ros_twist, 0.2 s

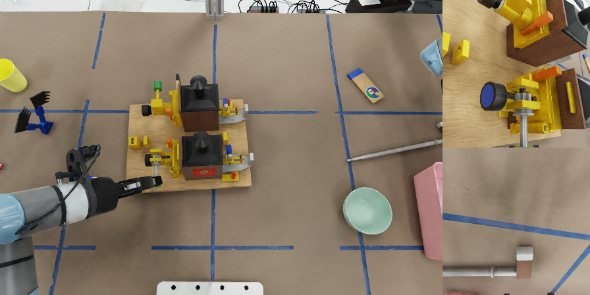R 570 -699 87, -64 -14 -75, 20 -98 2, 41. L 345 136 132, 36 -63 -69, 2 -73 68, 22. Camera 187 -18 796, 35 -1 -94, 0 -100 1

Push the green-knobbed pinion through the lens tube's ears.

right_twist: {linear: {x: 0.000, y: 0.000, z: 0.000}, angular: {x: 0.00, y: 0.00, z: 0.00}}
right_gripper: {position: 0.042}
left_twist: {linear: {x: 0.002, y: -0.005, z: 0.003}, angular: {x: -0.31, y: 0.08, z: 0.10}}
left_gripper: {position: 0.000}
